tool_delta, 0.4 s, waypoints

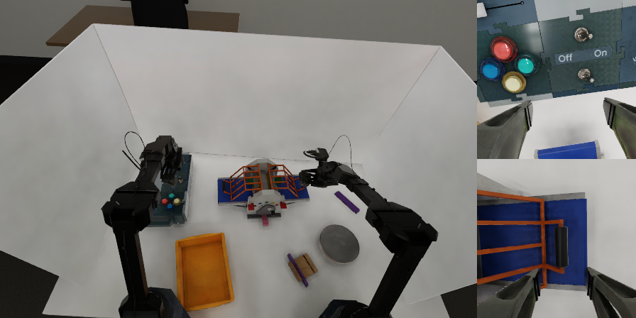R 307 841 545, -22 93 30, 98 21 6, 40. L -222 819 557, 1 100 1, 10 -1 100, 66. Camera 980, 2 78 62, 100 -3 0

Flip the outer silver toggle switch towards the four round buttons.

R511499488501504499499 L503515501509500486500
